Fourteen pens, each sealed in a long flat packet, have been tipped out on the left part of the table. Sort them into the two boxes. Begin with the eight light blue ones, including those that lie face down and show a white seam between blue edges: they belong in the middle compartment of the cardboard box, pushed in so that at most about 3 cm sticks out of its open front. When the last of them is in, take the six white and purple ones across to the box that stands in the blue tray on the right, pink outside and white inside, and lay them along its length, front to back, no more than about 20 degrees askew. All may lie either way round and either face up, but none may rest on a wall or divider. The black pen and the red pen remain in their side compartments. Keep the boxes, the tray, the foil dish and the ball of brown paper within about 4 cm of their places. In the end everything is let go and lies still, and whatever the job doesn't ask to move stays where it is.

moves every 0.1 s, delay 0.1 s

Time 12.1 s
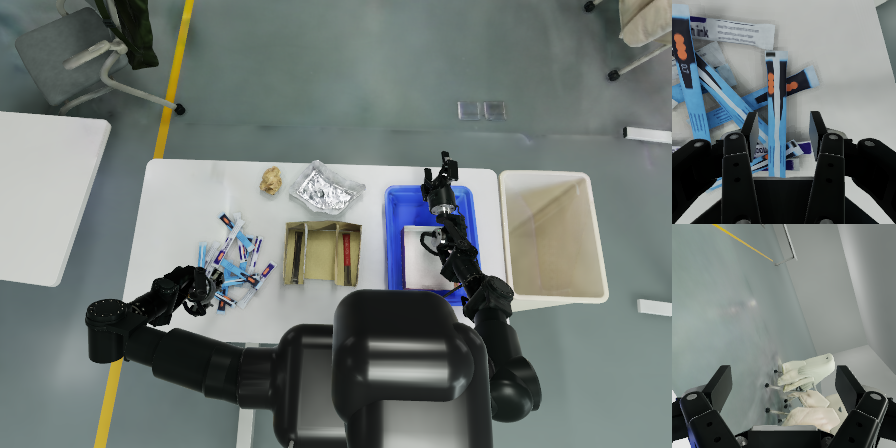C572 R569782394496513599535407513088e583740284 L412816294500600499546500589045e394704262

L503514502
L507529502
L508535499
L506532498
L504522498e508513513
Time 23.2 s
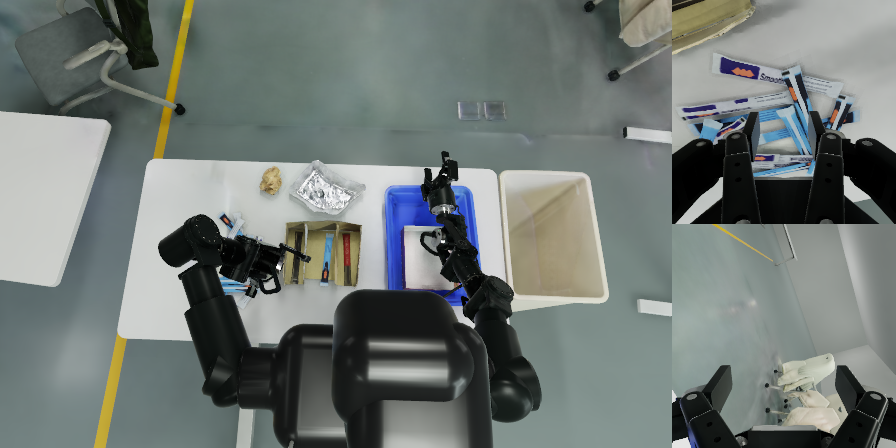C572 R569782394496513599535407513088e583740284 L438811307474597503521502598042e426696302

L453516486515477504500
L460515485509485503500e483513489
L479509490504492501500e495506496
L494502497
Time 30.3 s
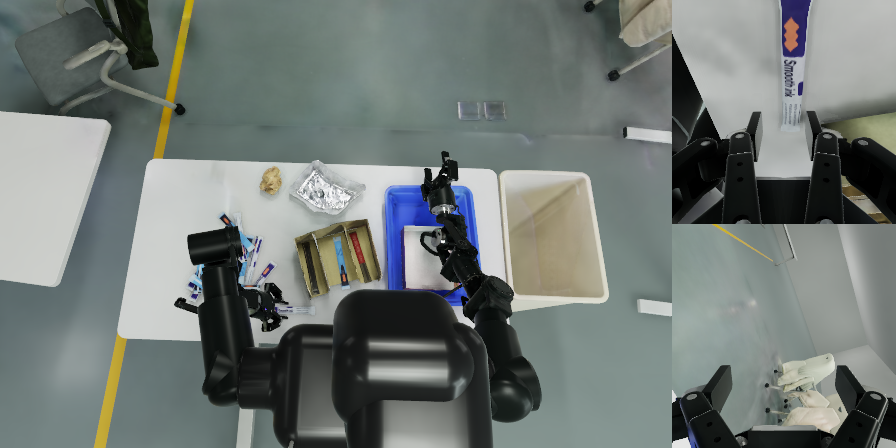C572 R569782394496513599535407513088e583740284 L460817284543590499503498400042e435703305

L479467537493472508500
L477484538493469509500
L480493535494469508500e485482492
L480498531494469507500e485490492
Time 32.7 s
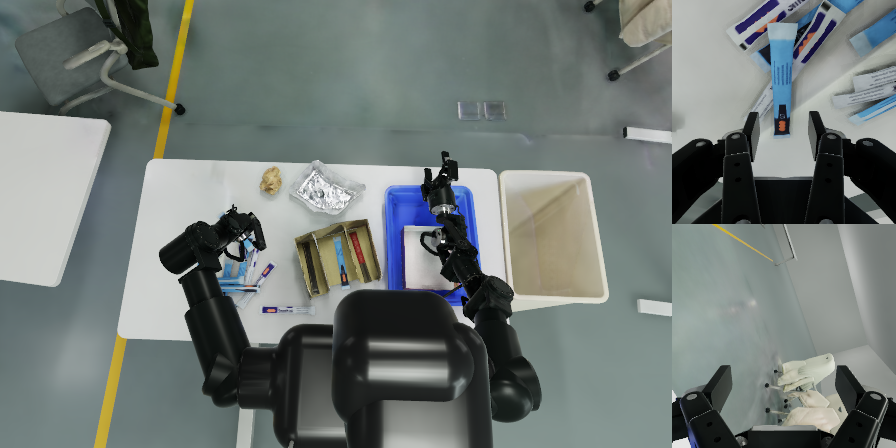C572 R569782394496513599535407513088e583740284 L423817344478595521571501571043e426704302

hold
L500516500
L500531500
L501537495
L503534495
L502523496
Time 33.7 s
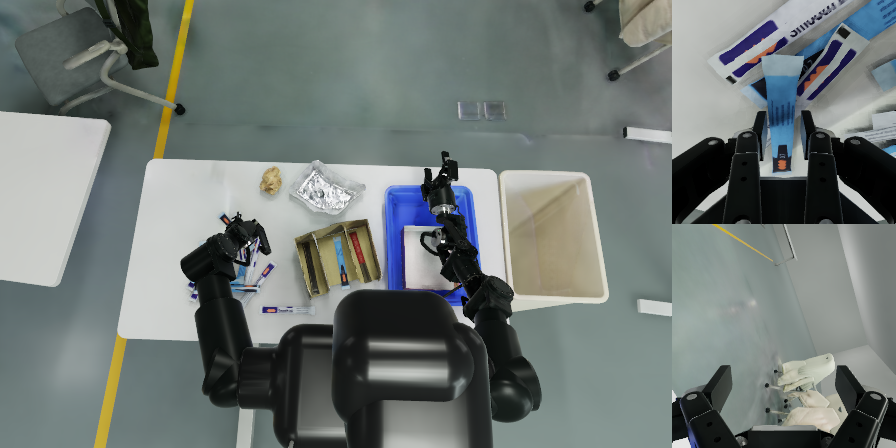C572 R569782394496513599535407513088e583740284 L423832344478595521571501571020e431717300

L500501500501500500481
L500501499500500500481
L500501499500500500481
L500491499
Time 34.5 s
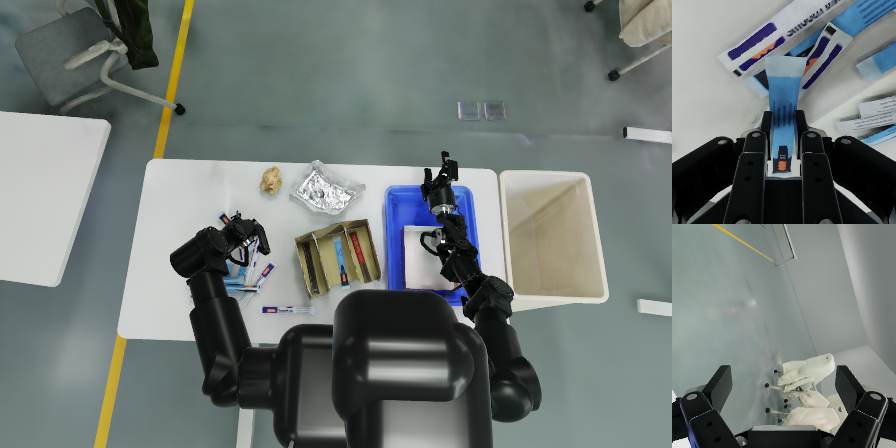C572 R569782394496513599535407513088e583740284 L424820342479596520571501570020e427706302

L496456507
L496475504
L497490504
L497498501
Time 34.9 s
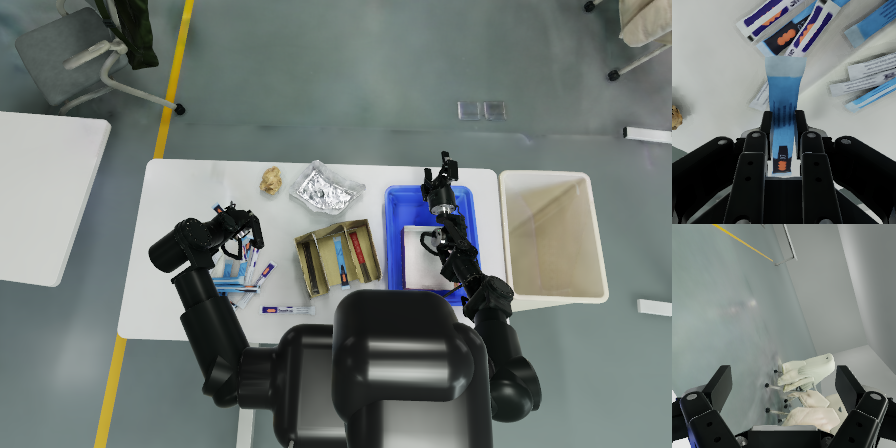C572 R569782394496513599535407513088e583740284 L424809343479595521571500571020e423695301

L498499500
L498499500
L497499501
L498499501
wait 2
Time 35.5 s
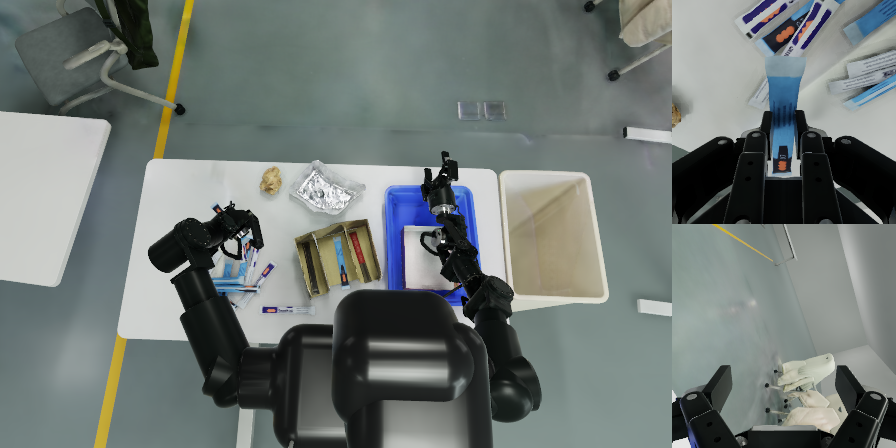C572 R569782394496513599535407513088e583740284 L423809344478595522571500571020e424694302

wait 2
L515500495499502499490
L530499491498503499490
L554499485497508497490
L570499482496512496490
L576499479495515496490e536493514
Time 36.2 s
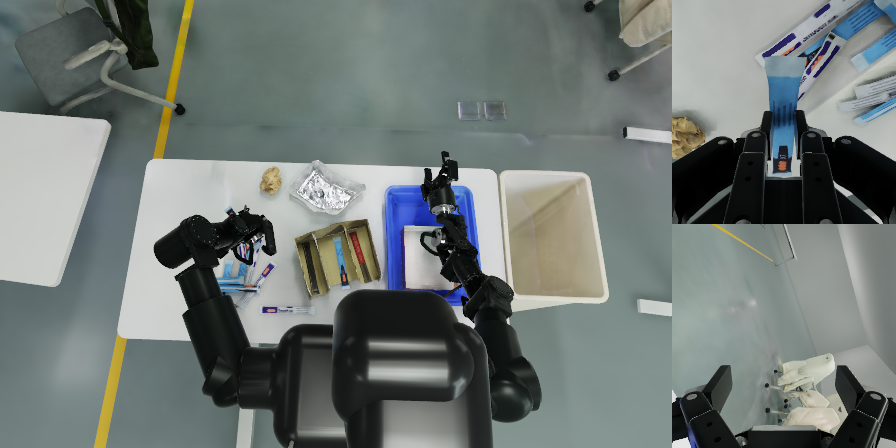C572 R569782394496513599535407513088e583740284 L441808337482596519577501564020e430693304

L575499479495517495490e541493514
L576498480495518495490
L576499478495518495490
L576499477496517495490
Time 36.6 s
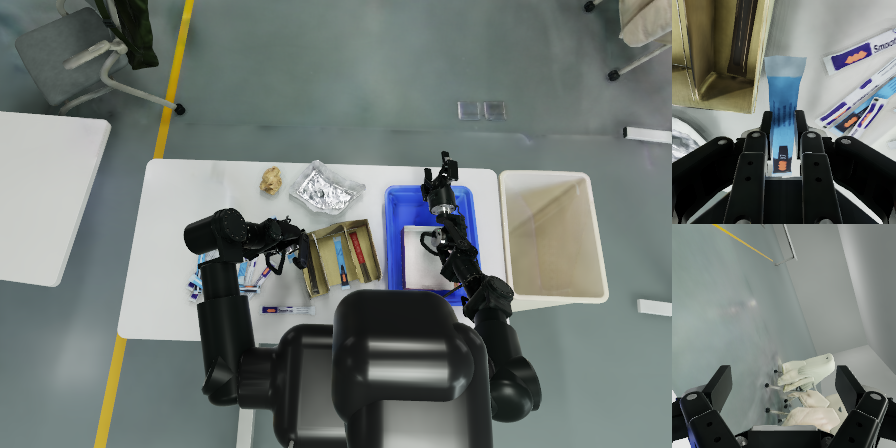C572 R569782394496513599535407513088e583740284 L470807329493599516589499545020e444692308

L574500476496515496490
L569511477497511497490
L564522479499508497490e548525497
L539537484499505498490e534535494
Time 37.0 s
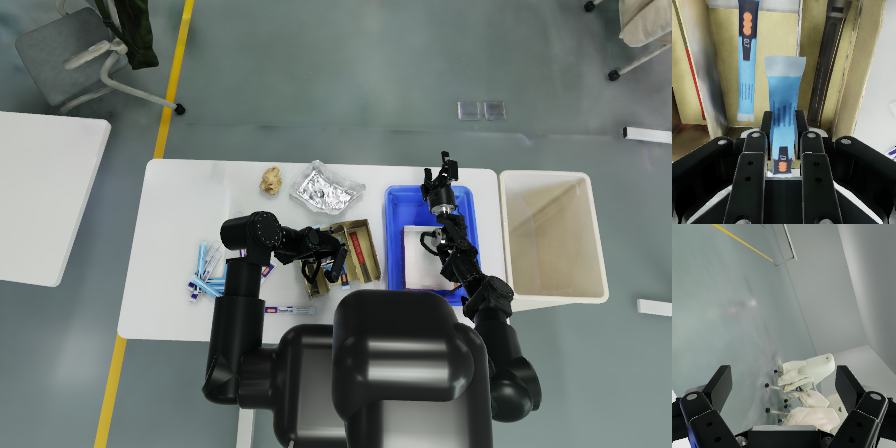C572 R569782394496513599535407513088e583740284 L497811321499599514595496531020e457699309

L517546489498503499490
L503538492
L501527491
L501513494499500500514
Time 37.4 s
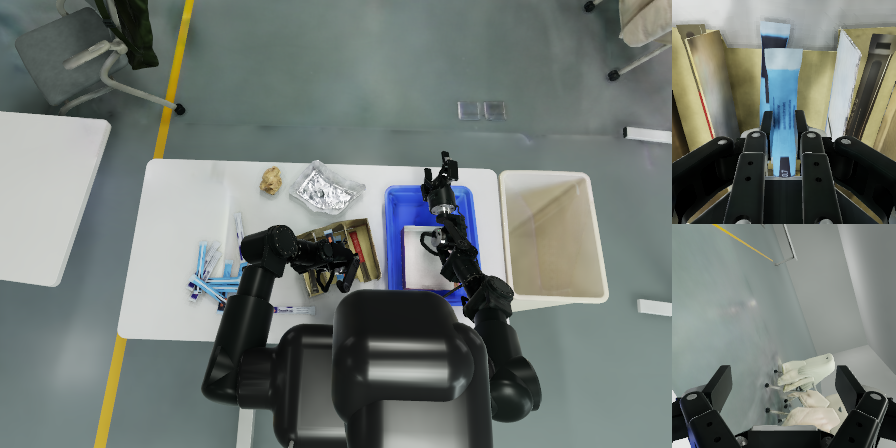C572 R569782394496513599535407513088e583740284 L501824320500599513596496528020e462711306

L501506495499500500510
L503501497500500499508
L502500498
L502500498
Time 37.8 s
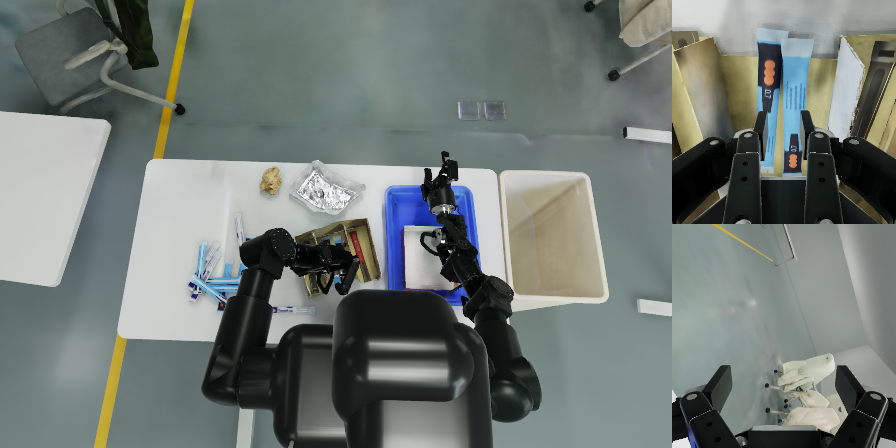C572 R569782394496513599535407513088e583740284 L500826319500599513596496528029e461715306

hold
hold
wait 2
L500493500
L500485500
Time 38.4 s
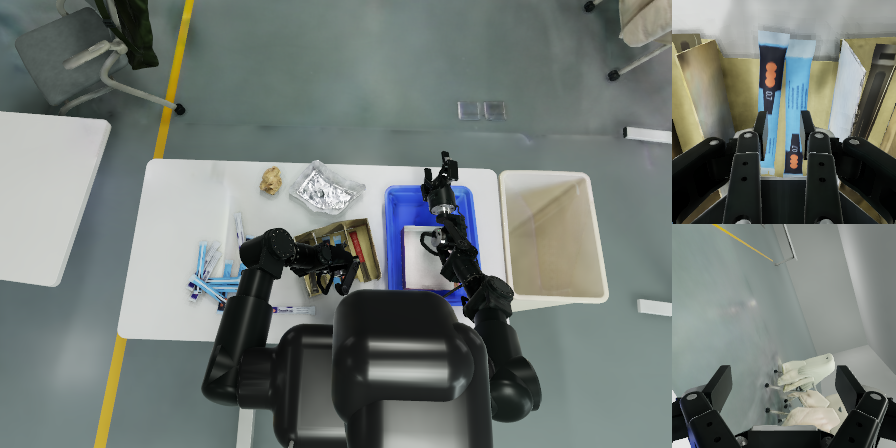C572 R569782394496513599535407513088e583740284 L501825318501599512596496528029e460713306

L499474502500500501507
L499467503500500501507
L491468504499499501505
L482471503497499501500e493464505
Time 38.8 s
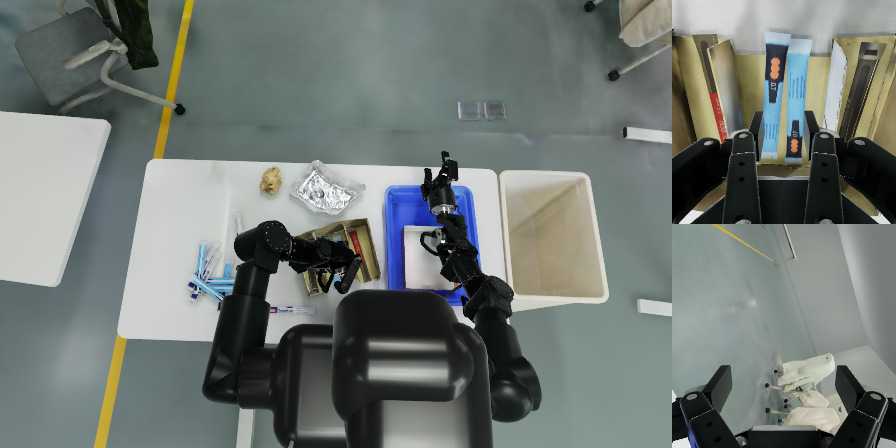C572 R569782394496513599535407513088e583740284 L500814317500599511596497529036e458705308

L473488503496499501500e493473503
L470500506497499501500
L479518502497499502500
L490530501
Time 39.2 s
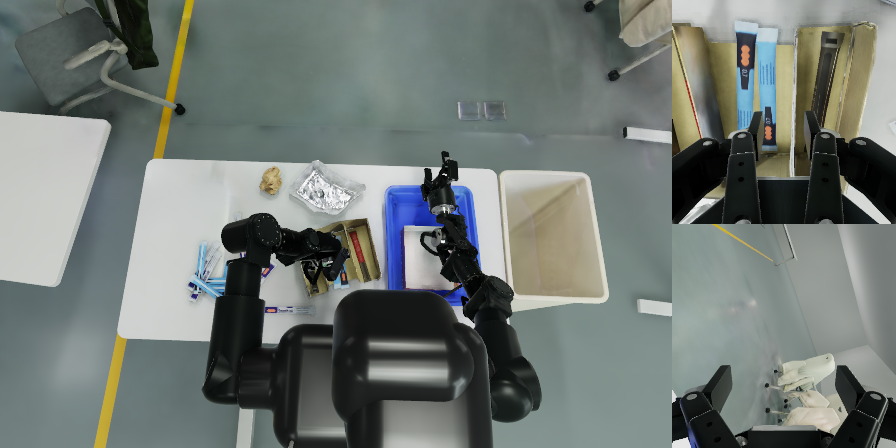C572 R569782394496513599535407513088e583740284 L490813319498600505595500530036e455700309

L498528497
L500521495
L500510497499500500464
L499504498499500500464
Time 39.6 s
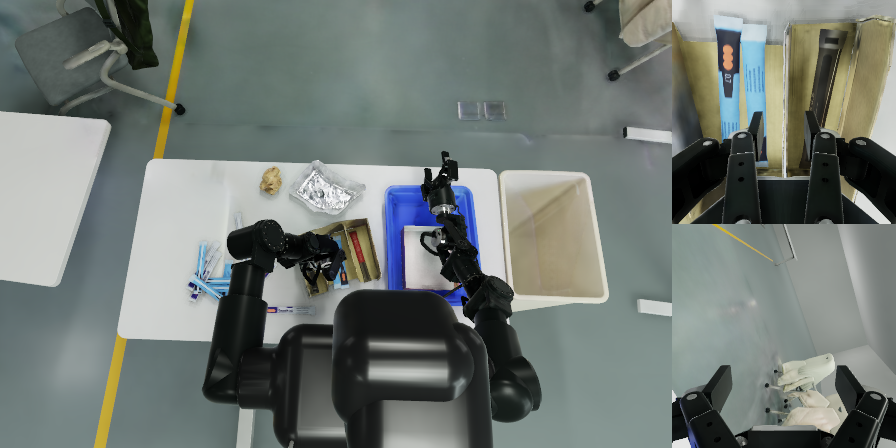C572 R569782394496513599535407513088e583740284 L490822318498600504595500530023e457706308

L499501500500500500477e505498500
Le505497500
hold
hold
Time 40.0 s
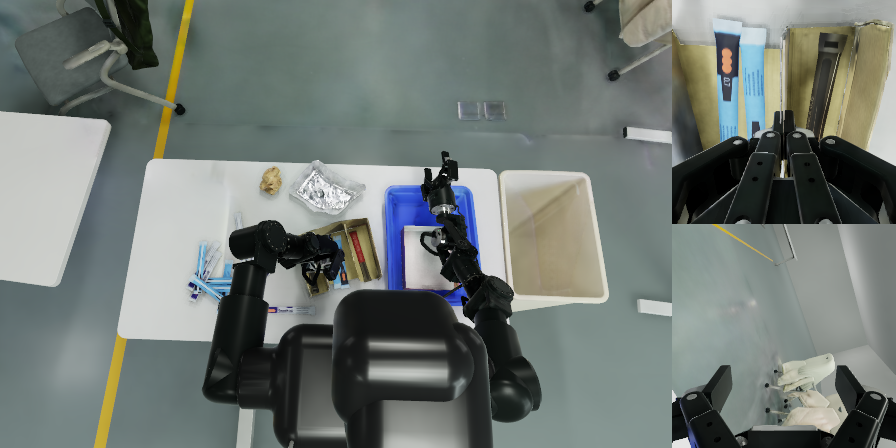C572 R569782394496513599535407513088e583740284 L490822318499600504595500531003e457706308

hold
L495501501500502500498
L492501503500504500498
L485500505500507501498
L479500507500509502498
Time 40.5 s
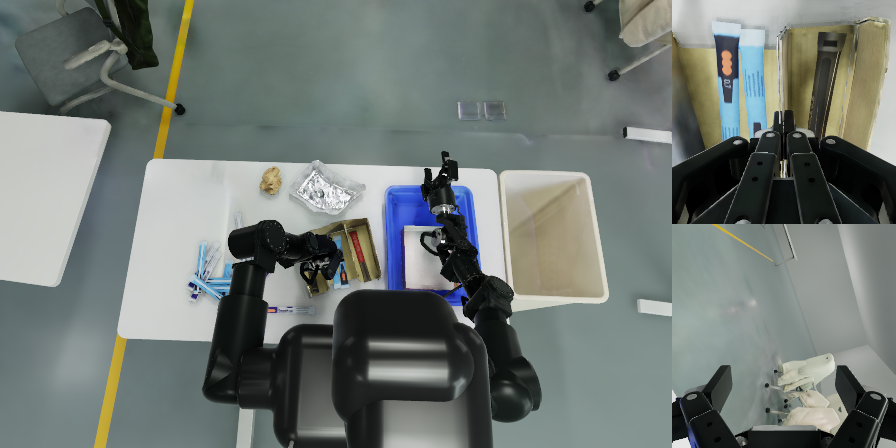C572 R569782394496513599535407513088e583740284 L488822319500600504597499524003e456706308

L478500508500510501498
L480500508501511501498
L479500508501511501498
L480500507500510501498
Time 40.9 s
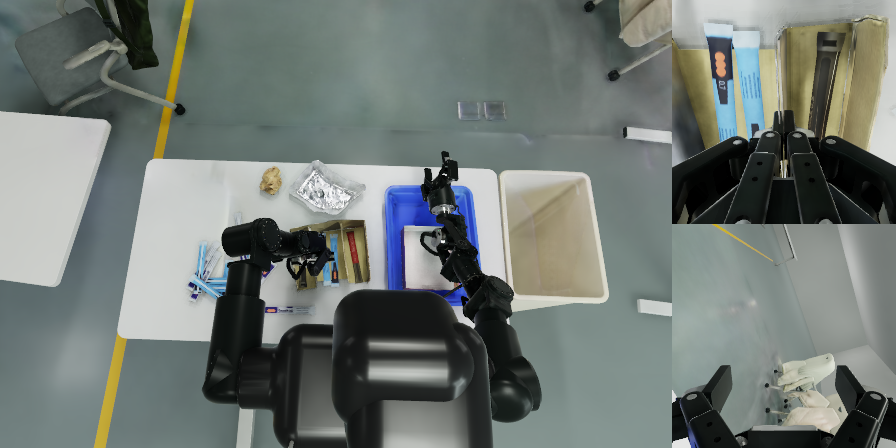C572 R569782394496513599535407513088e583740284 L481822321500600505600500508003e454704309

L483500506500507501498
L486500505500504501498e487501499
L491500503e488502499
L495500501
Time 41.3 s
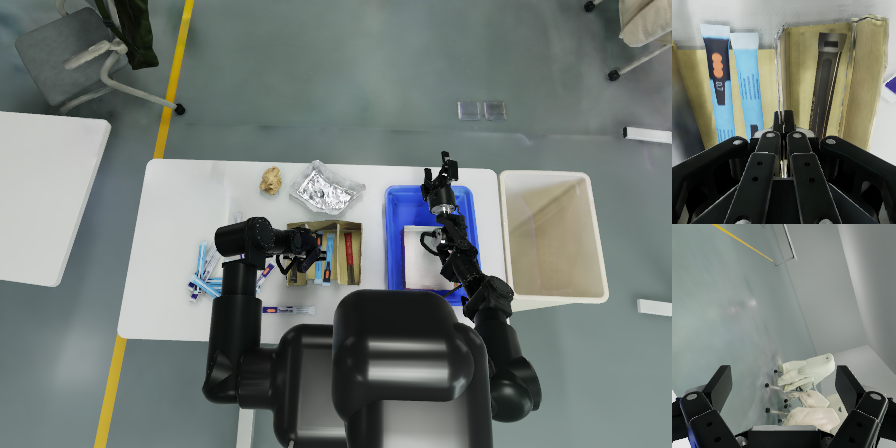C572 R569782394496513599535407513088e583740284 L476822323499600505600501500003e451703309

hold
hold
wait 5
L500499500500500500528
L500499500500500500528
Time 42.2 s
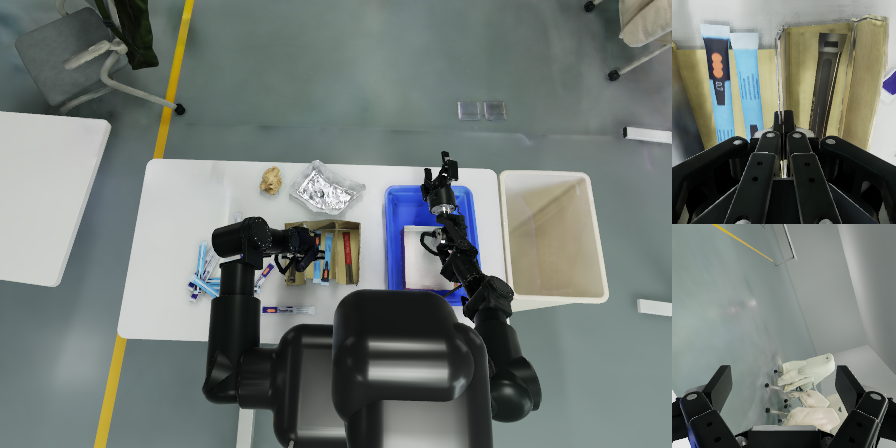C572 R569782394496513599535407513088e583740284 L475822323499600504600501501009e450703309

L501492500500500499521
L501484500500500500505
L500473502
L500465503
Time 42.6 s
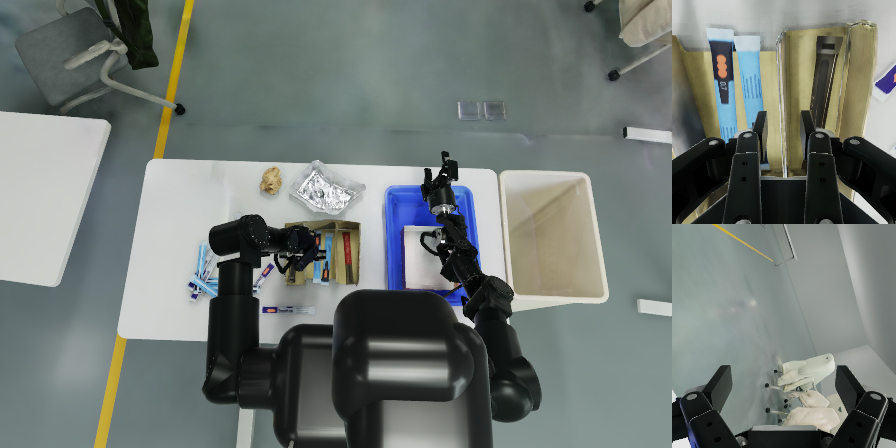C572 R569782394496513599535407513088e583740284 L476816322499600503600501501030e447699309

L485474499501497499514
L470486494501495499514
L446492484500485500509
L435491479499477499500
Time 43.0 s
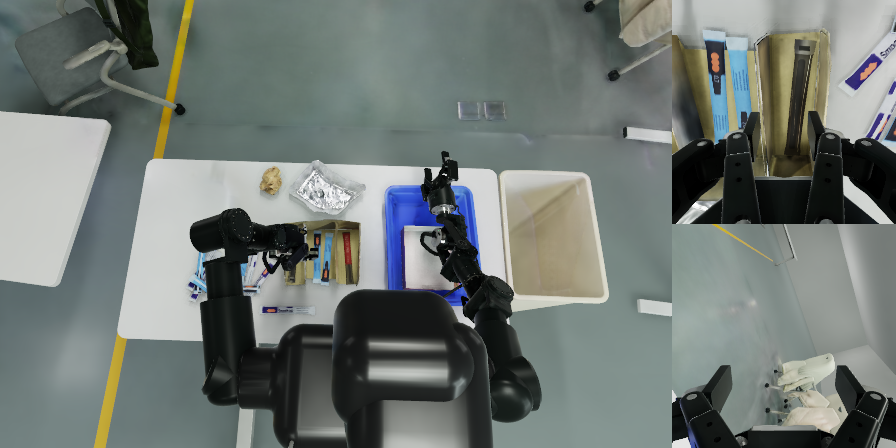C572 R569782394496513599535407513088e583740284 L465809319500600504600500510043e438690306

L427495475498470499500
L428499475499467499500
L427503473498466500500
L427505473498465499500
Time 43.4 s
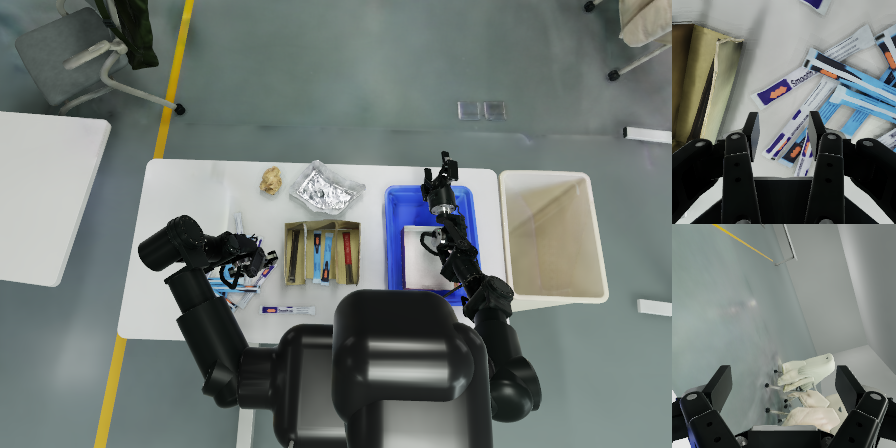C572 R569782394496513599535407513088e583740284 L437808310500600502586499551043e419687297

L428513474498467500500
L428520473498470501500
L442519476498479501500
L455516479499487501500
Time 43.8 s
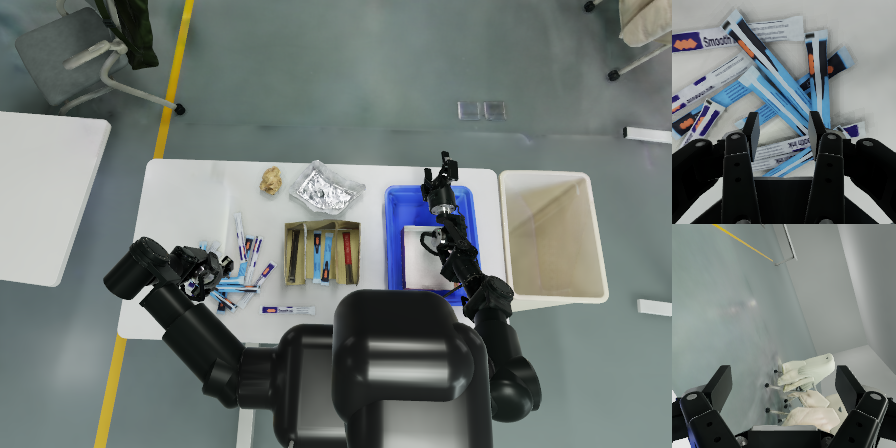C572 R569782394496513599535407513088e583740284 L410814302500600499559500580043e407690288

L478509489500494500500
L491503494
L499501499
hold
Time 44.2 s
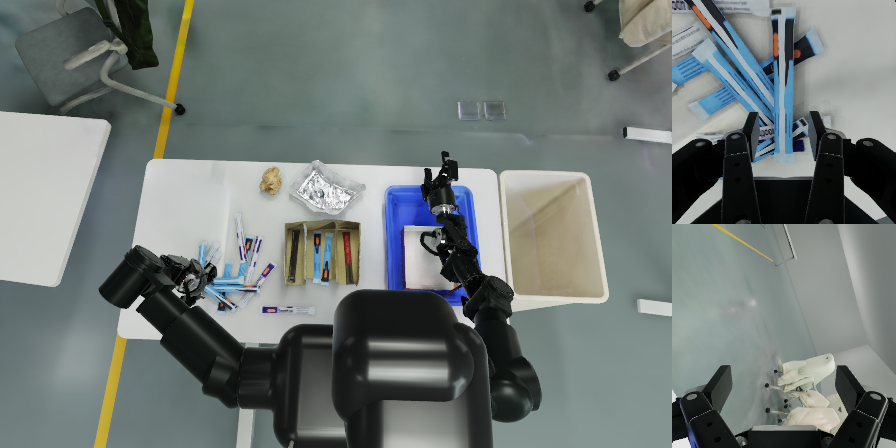C572 R569782394496513599535407513088e583740284 L405816299500600500555500583043e405694286

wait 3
L500516500
L501531500
L503536496
L503534495
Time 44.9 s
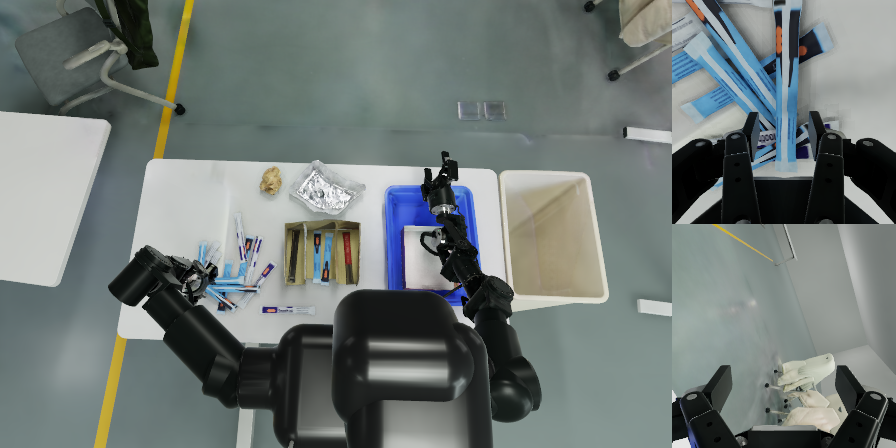C572 R569782394496513599535407513088e583740284 L404825300500600501555500584043e407700287

L502524496
L503514496
L502506498499501500460
L502502500499500500460
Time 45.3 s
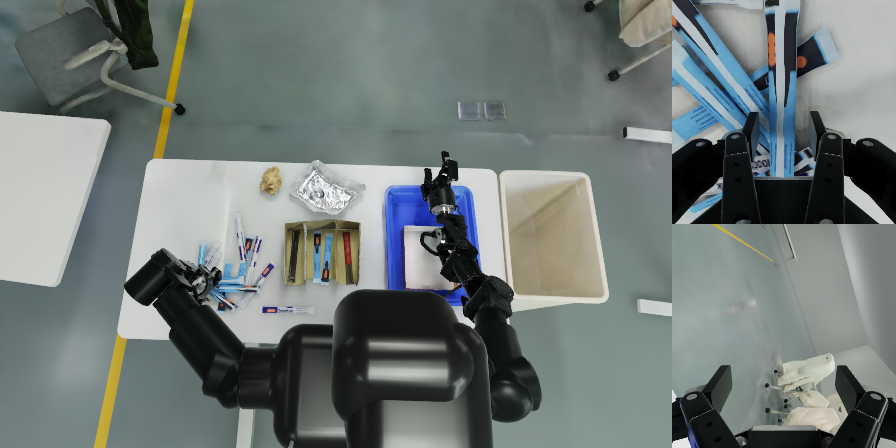C572 R569782394496513599535407513088e583740284 L405832299500600499555501583031e409708288

L501501500500500500470
L501500501500500500481
L501500500500500500481
L501500500500500500481
L501490501
L500481501
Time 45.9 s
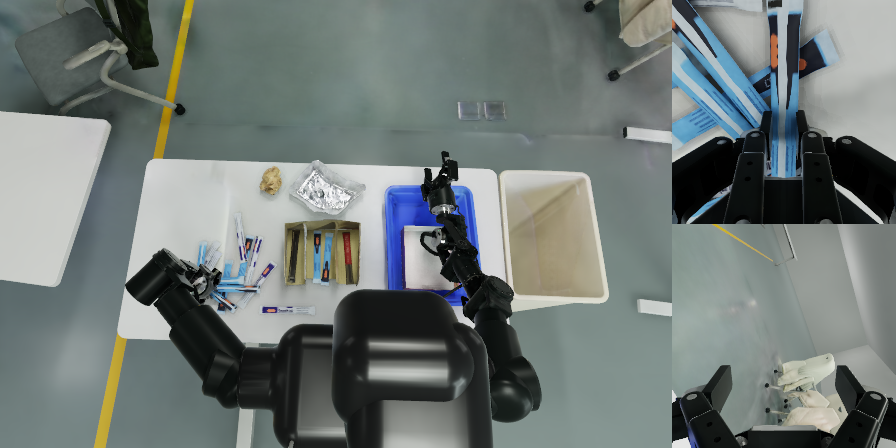C572 R569782394496513599535407513088e583740284 L406831299500600499555501583021e408705288

L497461502
L497447502
L497449506
L497458507
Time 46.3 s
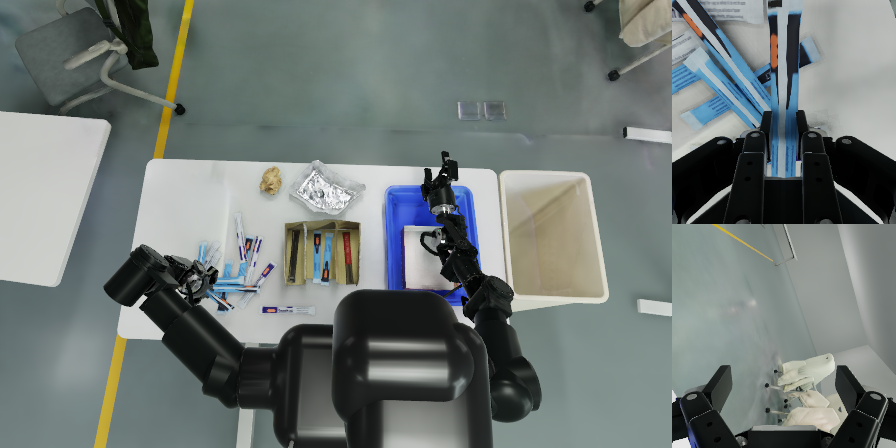C572 R569782394496513599535407513088e583740284 L406814298500600498556502583021e405693285

L498477504
L499491504
L499498500
hold
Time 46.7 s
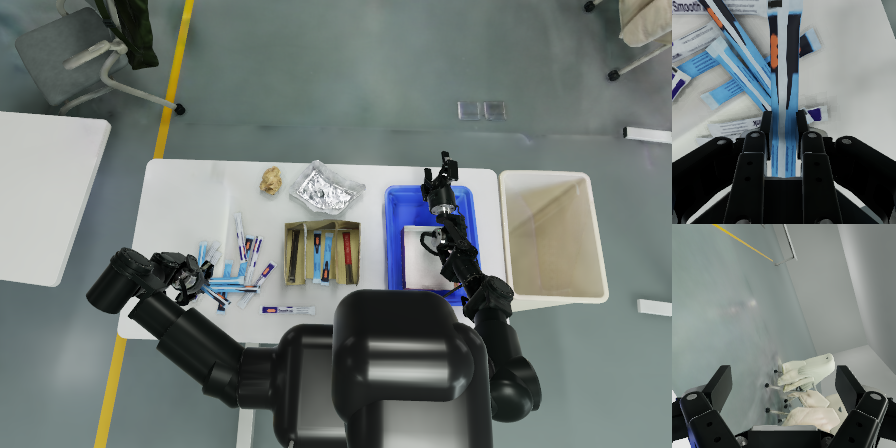C572 R569782394496513599535407513088e583740284 L405808300500600499555500583021e403686282

L499500498
L499500498
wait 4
L514500505500503499490
L528500511500506498490
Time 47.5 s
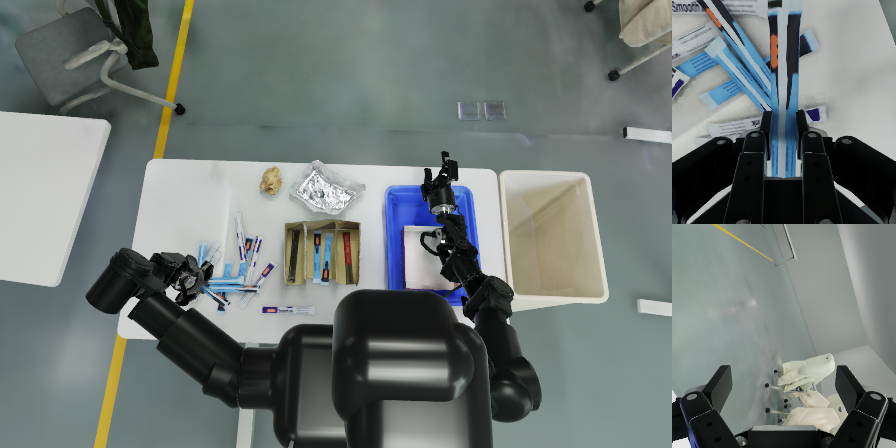C572 R569782394496513599535407513088e583740284 L406808299500600499556501583021e404686284

L551499521500513497490
L565499525500519496490
L573499528500524494490
L571499526500526494490
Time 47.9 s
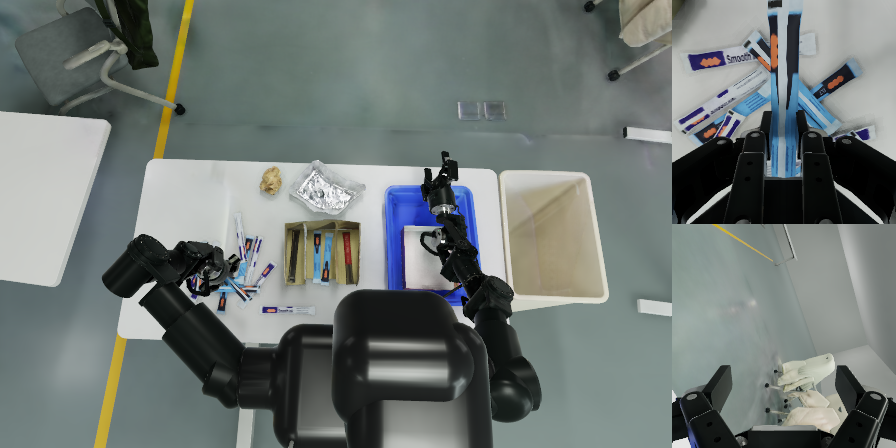C572 R569782394496513599535407513088e583740284 L429808307505600498574498568021e412687292

L572499526501528493490
L572499526501528493490
L571499526502527493490
L572499526503527493490e537513519
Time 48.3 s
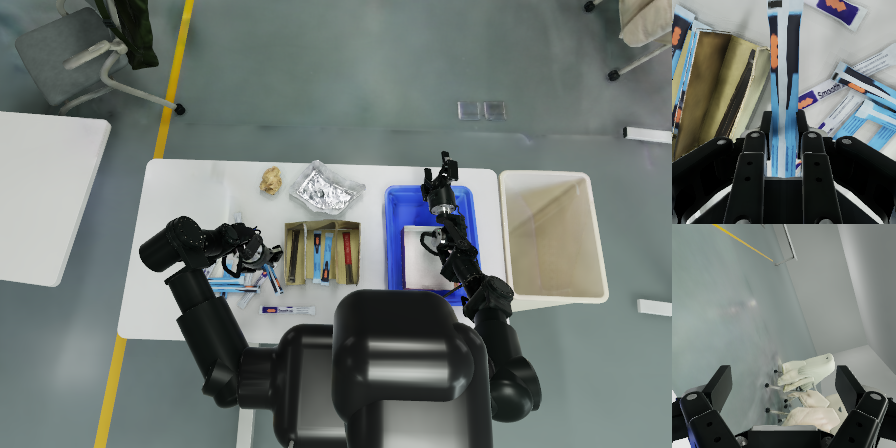C572 R569782394496513599535407513088e583740284 L457807317514599495593489535021e426690302

L572500525503524494490
L570501523502521495490
L563516519501515496490
L556531517501509497490
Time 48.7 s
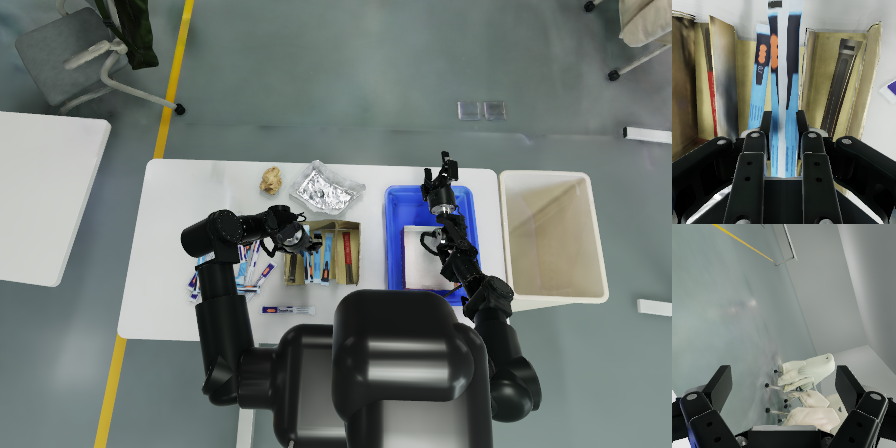C572 R569782394496513599535407513088e583740284 L484808328520598495598481507021e441698307

L533544504500505499490
L515548496
L503537493e507539490
L504525494e502529491
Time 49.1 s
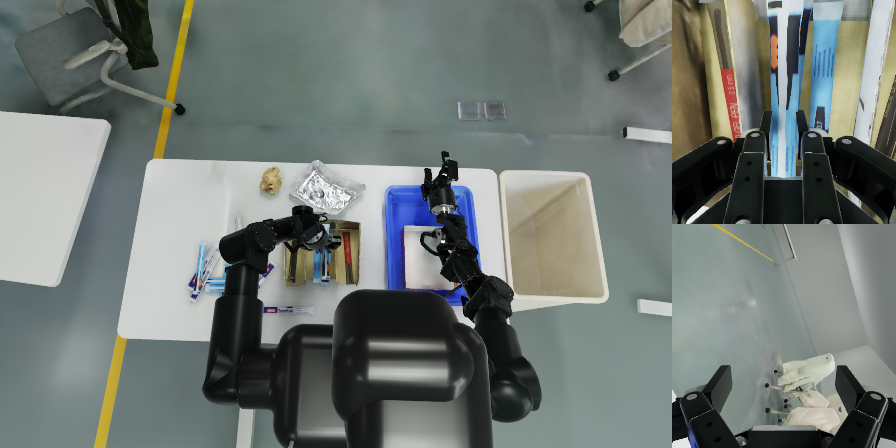C572 R569782394496513599535407513088e583740284 L491824330520598494598480502021e452712307

L502513496499499499514
L502505496499499499510
L503500499499500499507
L502500500
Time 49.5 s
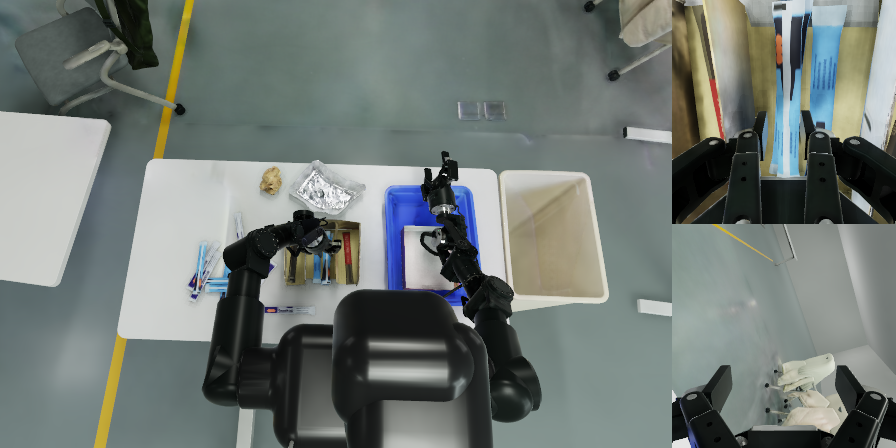C572 R569782394496513599535407513088e583740284 L491827329520598493598480503030e452717305

L503500500
L503500499
L502500500
hold
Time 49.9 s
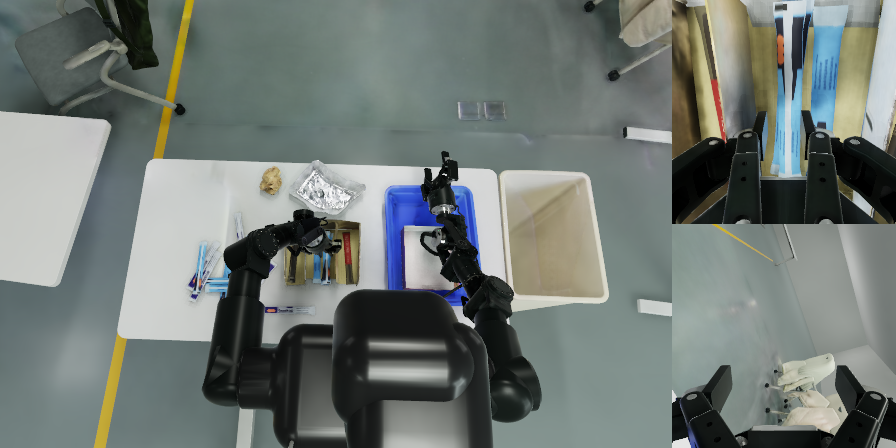C572 R569782394496513599535407513088e583740284 L492827329520598493598480503030e452718305

hold
hold
hold
L500486500
L500471500
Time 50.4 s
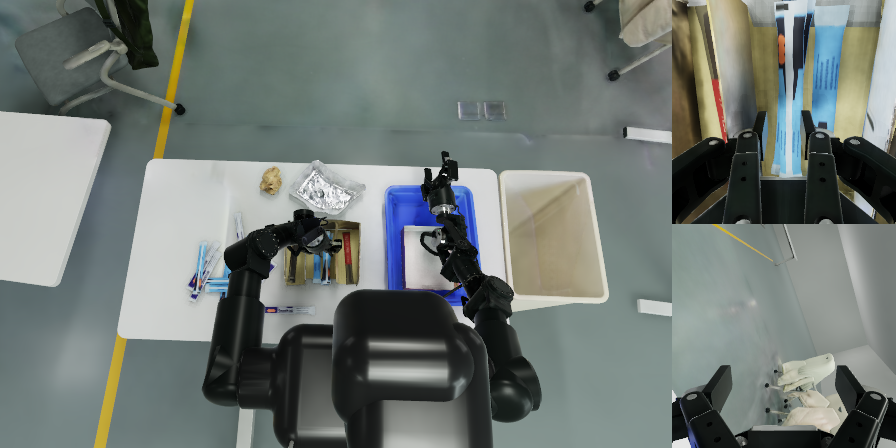C572 R569782394496513599535407513088e583740284 L492826328521597492598479503030e450714306

L487453499500492502514
L475444496499485503514
L457462489498476505509
L446484485497467507500
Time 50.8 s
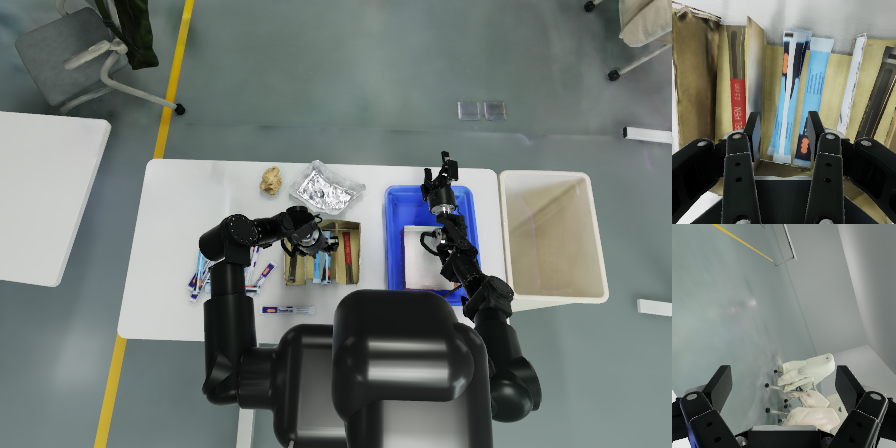C572 R569782394496513599535407513088e583740284 L485808325519598494596483523043e439701307

L445497478495464508500
L449500479496464507500
L452500478497464506500e475487488
L453500478497464506500e477488488
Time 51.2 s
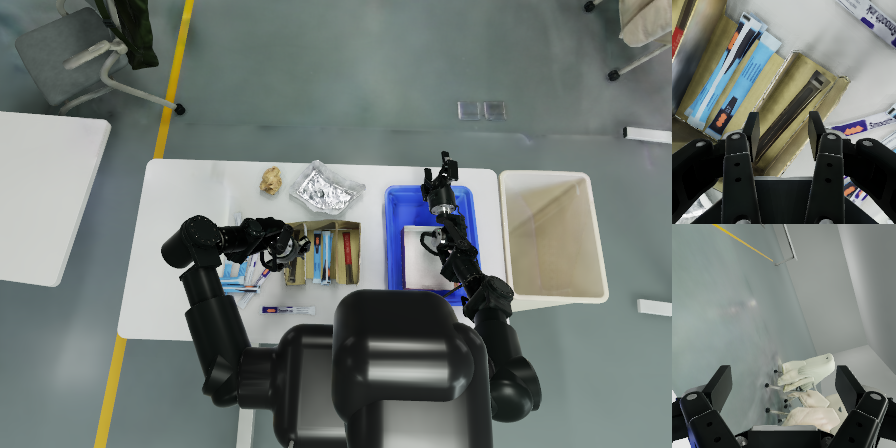C572 R569782394496513599535407513088e583740284 L465809316512599496571495570043e425696302

L456500483499465506500
L454504481499464506500
L450512475498464506500
L447518474499464505500
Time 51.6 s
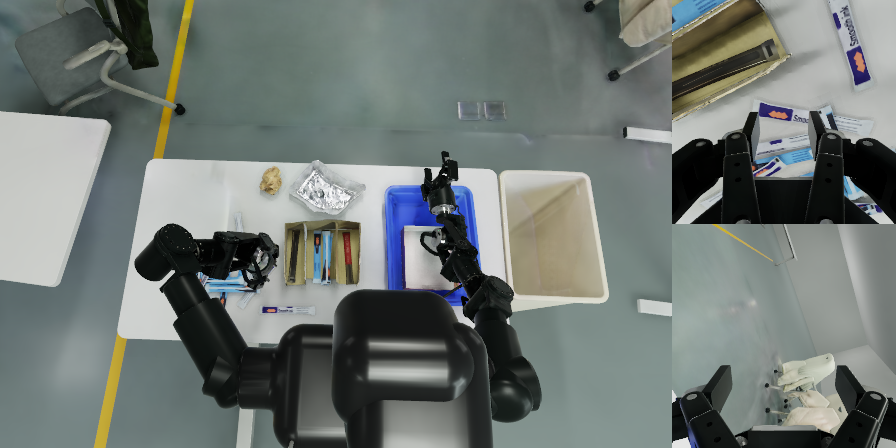C572 R569782394496513599535407513088e583740284 L447810310505600499528500596043e415695295

L454519476499473504500
L462516479499481503500
L479508489500491502500
L491503495500497501500
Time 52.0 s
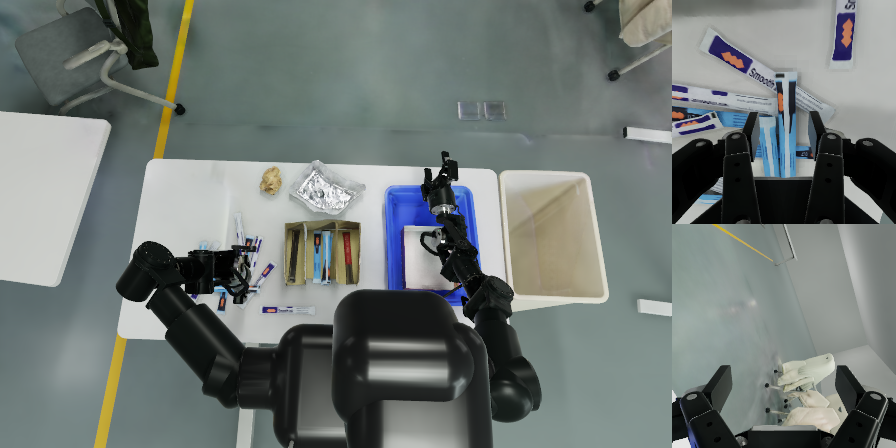C572 R569782394496513599535407513088e583740284 L433816304501600499500501600043e407698289

L498500499
hold
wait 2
L499510500
L499521500
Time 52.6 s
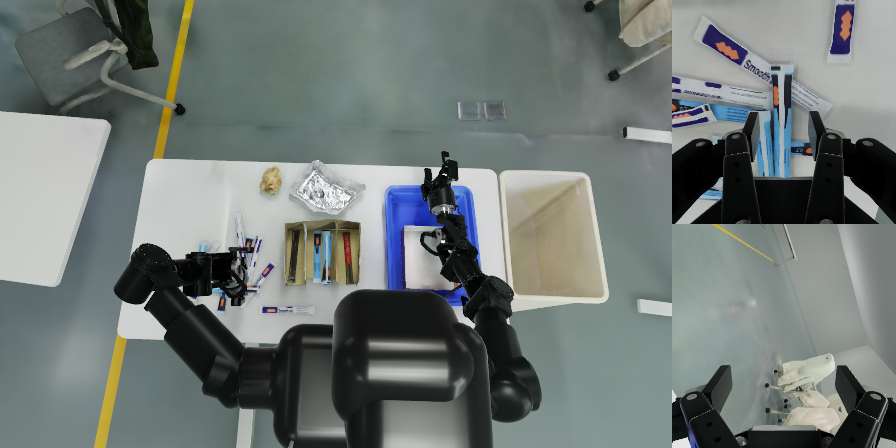C572 R569782394496513599535407513088e583740284 L432818304501600500499500600043e408701288

L501532498
L502537497
L502529496
L503519496
